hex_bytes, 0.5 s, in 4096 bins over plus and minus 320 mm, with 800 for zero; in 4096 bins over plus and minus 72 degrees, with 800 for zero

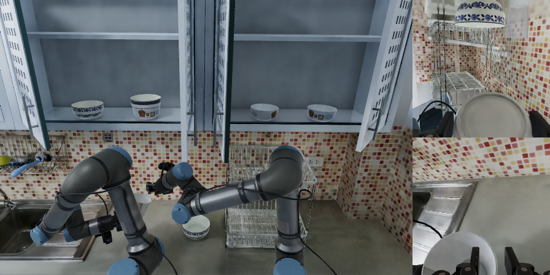R -255 754 1180, -53 66 53, 84 43 32, 30. L -337 865 1148, 92 -5 38, -38 4 93, 80. Camera 1057, 0 37 93, 100 0 0

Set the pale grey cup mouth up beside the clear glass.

73281F903801804800A6B8008008008008008008B7
